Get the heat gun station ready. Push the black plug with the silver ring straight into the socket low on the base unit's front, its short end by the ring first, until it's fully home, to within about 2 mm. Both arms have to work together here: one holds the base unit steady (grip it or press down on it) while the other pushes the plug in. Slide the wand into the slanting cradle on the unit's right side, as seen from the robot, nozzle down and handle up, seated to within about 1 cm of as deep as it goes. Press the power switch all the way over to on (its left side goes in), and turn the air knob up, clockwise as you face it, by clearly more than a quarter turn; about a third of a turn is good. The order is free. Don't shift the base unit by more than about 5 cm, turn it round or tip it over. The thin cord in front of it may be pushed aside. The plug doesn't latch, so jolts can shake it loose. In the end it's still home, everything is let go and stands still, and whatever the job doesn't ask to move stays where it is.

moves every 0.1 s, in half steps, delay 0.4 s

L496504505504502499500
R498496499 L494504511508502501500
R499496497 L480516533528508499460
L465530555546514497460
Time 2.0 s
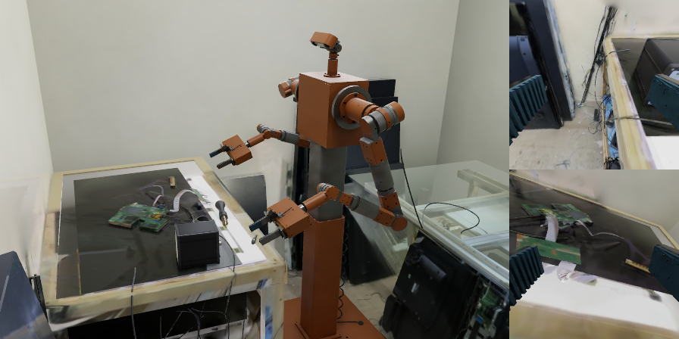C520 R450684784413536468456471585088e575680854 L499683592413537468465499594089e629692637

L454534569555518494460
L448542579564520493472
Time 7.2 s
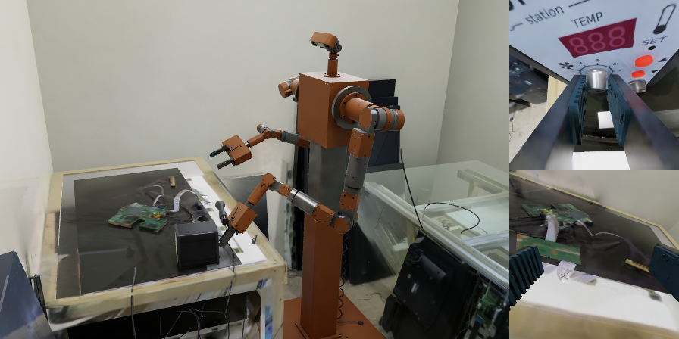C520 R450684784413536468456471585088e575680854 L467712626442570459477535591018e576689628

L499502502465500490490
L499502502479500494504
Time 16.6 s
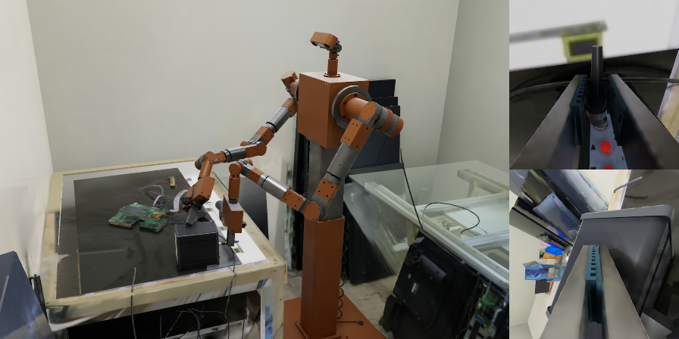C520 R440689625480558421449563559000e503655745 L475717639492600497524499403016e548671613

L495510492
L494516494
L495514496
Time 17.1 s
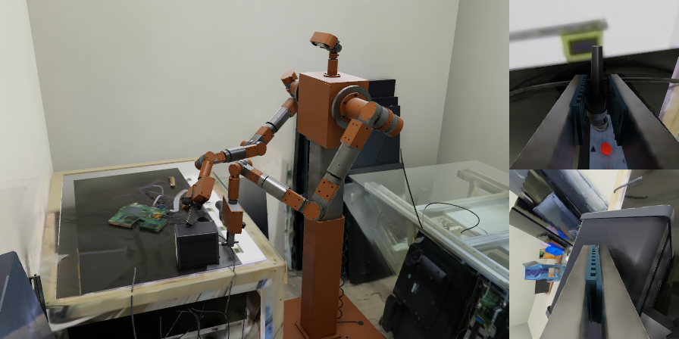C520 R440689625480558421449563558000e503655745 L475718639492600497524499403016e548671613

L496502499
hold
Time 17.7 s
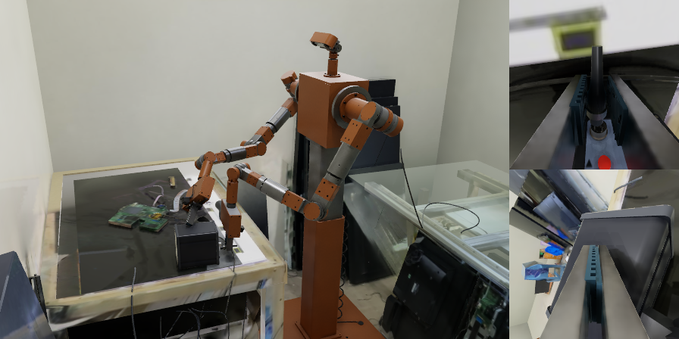C520 R440689625480558421449563558000e503655745 L474721638493600497524499403016e549671612

L499496496
L495498496
L491500497
L491500497
L492498499
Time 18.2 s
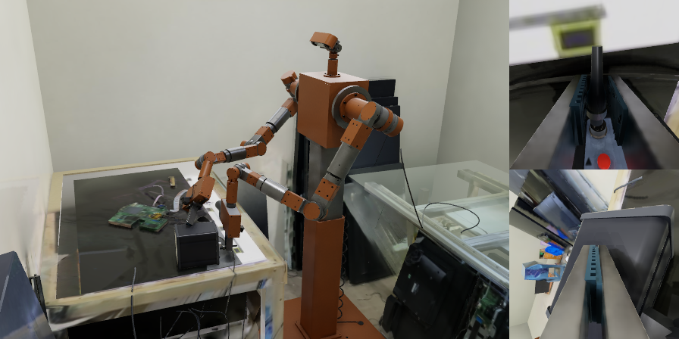C520 R440689625480558421449563558000e503655745 L473721637492600497524499403016e548670612

L496498501
hold
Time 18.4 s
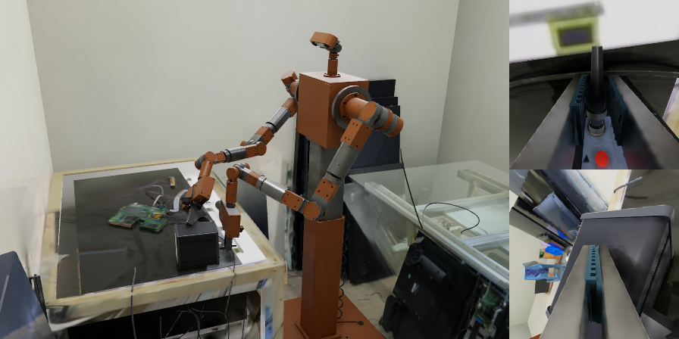C520 R440689625480558421449563558000e502655745 L473721637493600497524499403016e548670612

hold
hold
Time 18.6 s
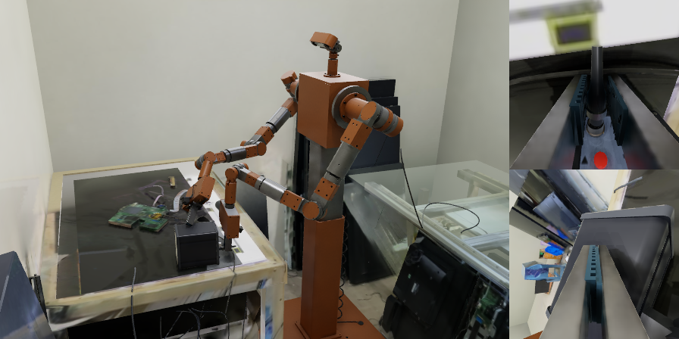C520 R440689625480558421449563558000e502655745 L472721637493600497524499403016e548670612

hold
L497500501
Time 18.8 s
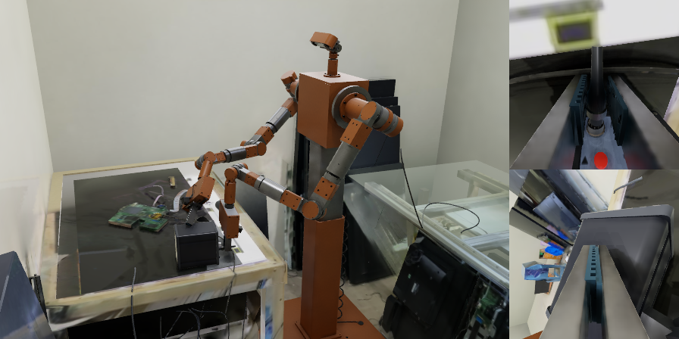C520 R440689625480558421449563559000e502655745 L472721637494600497524499403016e547669612

hold
L499498502
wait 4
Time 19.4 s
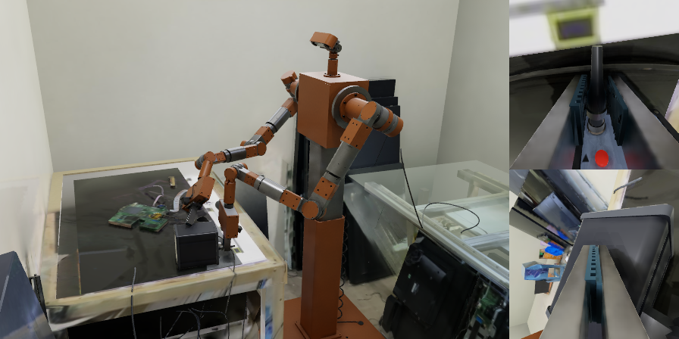C520 R440689625480558421449563559000e502655745 L472721637493600497524499403016e547669612

L498500499
hold
L494500498
L491500497
L488500498
L488498498
L492498497
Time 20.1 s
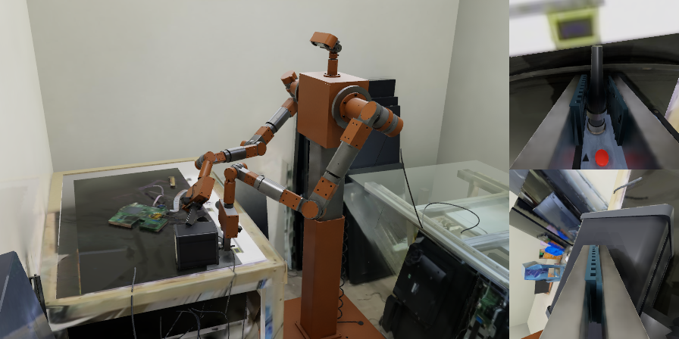C520 R440689625480558421449563559000e502655745 L471721637493600497524499403016e547669612

L494500498
hold
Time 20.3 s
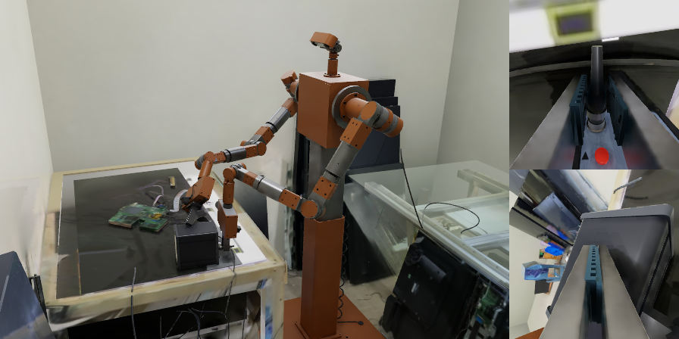C520 R440689625480558421449563559000e502655745 L470721636493600497524499403016e546668613

hold
hold
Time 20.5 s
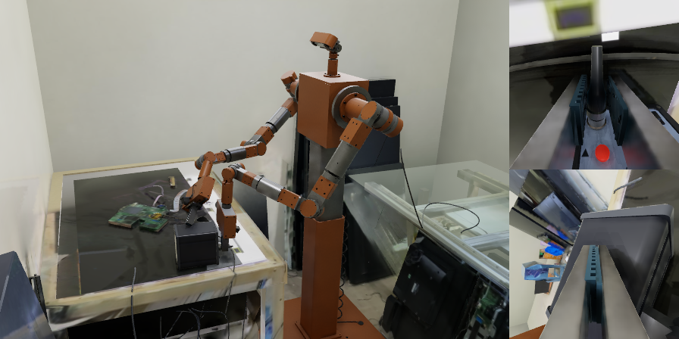C520 R440689625480558421449563559000e502655745 L470721636493600497524499403016e545668613

hold
L498500499500500500519
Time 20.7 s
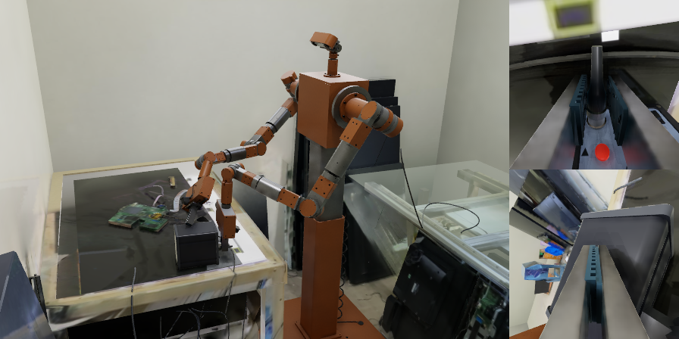C520 R440689625480558421449563559000e502655745 L469721636494600497524499403016e545668613

L500500500500500500519
L498498499500500500514
hold
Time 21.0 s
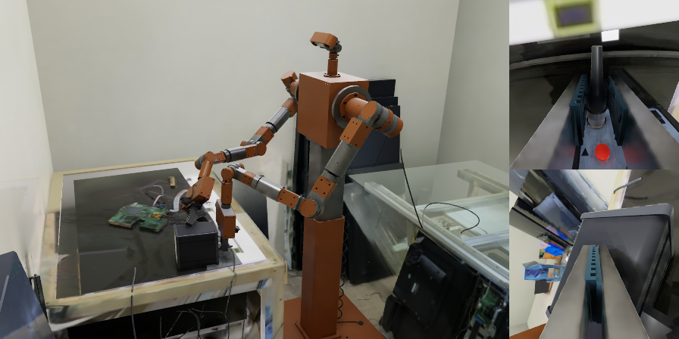C520 R440689625480558421449563559000e502655745 L469721636494600497524499403016e545668613

hold
hold
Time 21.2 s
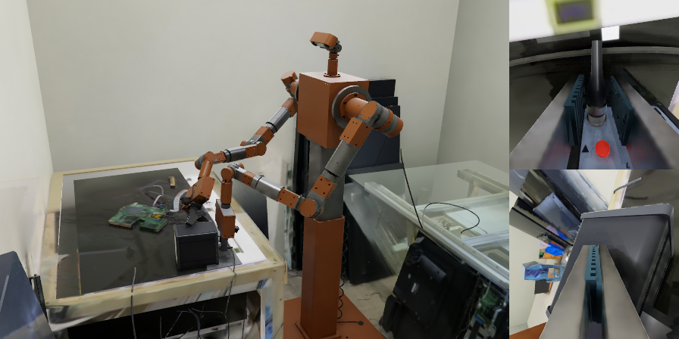C520 R440689625480558421449563559000e502655745 L468720636492600497524499403032e545667613

hold
R500492500 L504498501
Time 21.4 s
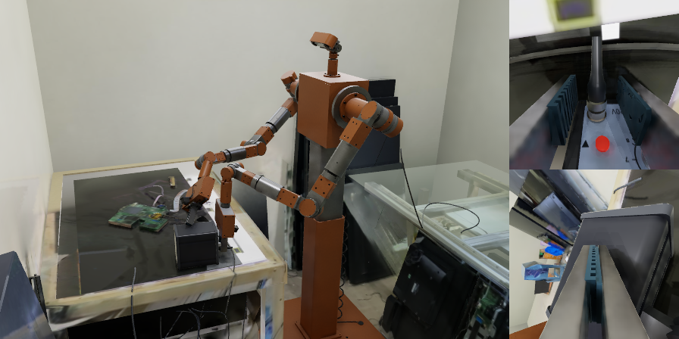C520 R440689625480558421449563559000e502655745 L468720636493600497524499403034e545667613

R499484497 L506496500
R497476497 L519486505
R495468496 L531478507
R498466506501496503500 L535480508502494501500
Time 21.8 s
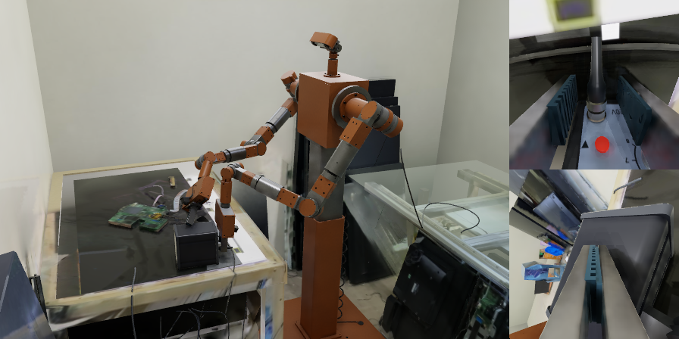C520 R440689625480558421449563559000e502655745 L468720636493600497524499403034e545667613

R500466517502494505500 L536482507503490503500
R506478547505488510500 L525490502504474508500
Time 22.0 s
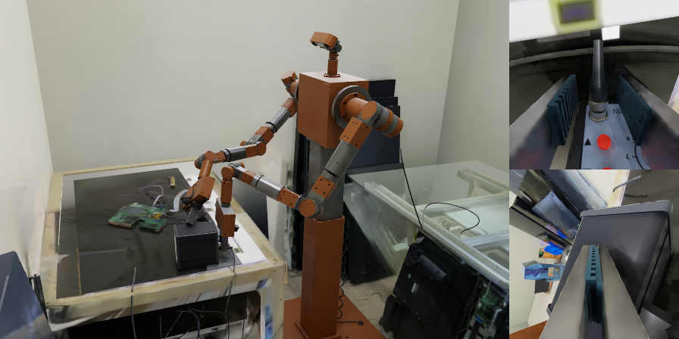C520 R440688625481559421449563559000e502655745 L469719637492600497523499403034e545668613

R509488575507480515500 L512498496507458511500
R515500607512474519500 L503502491514438516500
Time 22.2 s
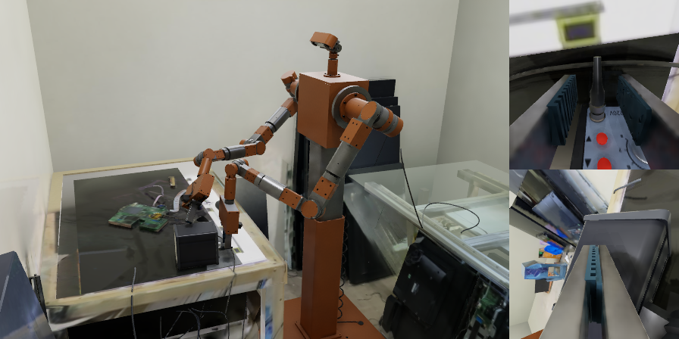C520 R440686625481559422449562559000e501654745 L473717638492600497524499403034e547669612

R518498628513468524500 L498502487519420519500
R518502640512466526500 L499504485525410520466
